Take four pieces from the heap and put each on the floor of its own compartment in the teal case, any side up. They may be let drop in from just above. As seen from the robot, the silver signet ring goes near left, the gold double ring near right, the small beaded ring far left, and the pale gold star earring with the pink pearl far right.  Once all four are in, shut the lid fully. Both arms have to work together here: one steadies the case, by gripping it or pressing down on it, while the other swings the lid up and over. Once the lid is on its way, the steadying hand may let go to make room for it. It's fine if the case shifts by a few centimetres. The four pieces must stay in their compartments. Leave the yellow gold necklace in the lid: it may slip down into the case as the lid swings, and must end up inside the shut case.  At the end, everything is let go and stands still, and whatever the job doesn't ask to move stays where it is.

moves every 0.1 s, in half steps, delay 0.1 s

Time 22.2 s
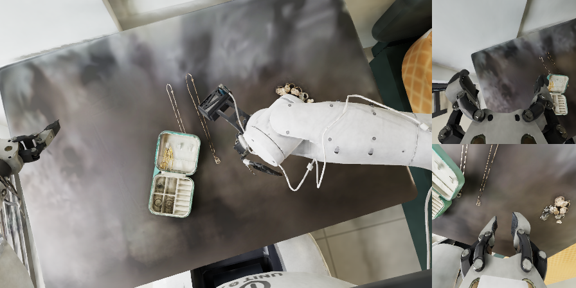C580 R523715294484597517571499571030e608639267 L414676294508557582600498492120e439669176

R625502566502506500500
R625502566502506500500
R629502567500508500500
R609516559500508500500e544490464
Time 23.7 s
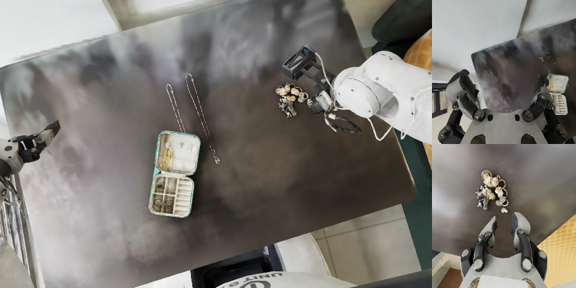C580 R559724314484597519574499568030e627634256 L414676294508557582600498492120e439669176

R495526503
R495530503
R498526500
R500520498
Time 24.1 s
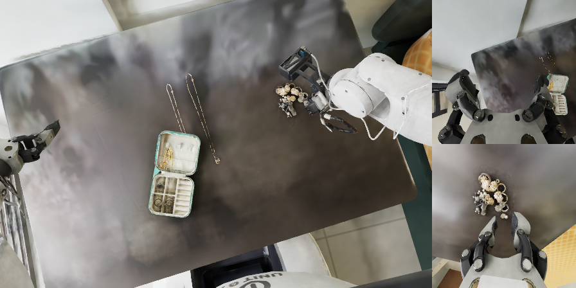C580 R558728315484597519574499568030e625636257 L414676294508557582600498492120e439669176

R502514500
R502510500
R500504500
hold
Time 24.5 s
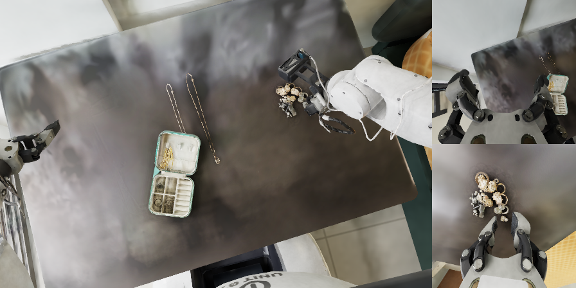C580 R559731315484597519574499568030e624637257 L414676294508557582600498492120e439669176

hold
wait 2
R500500498500502500476
R500500498500502500476
R498500498500500500487
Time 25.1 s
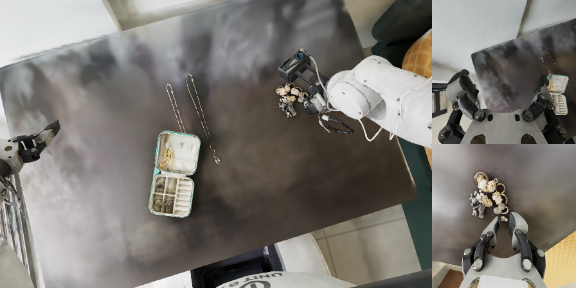C580 R559731315484597519574499567017e624638257 L414676294508557582600498492120e439669176

R500500500500500500493
R500500500500500500493
R500500500500500500493
R500480500
R500460500
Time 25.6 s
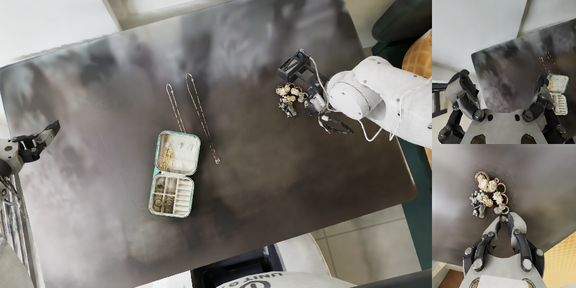C580 R559731314484597519574499567014e624637257 L414676294508557582600498492120e439669176

R488418498
R477388493500498500490
R429418469
R393462446502496500490
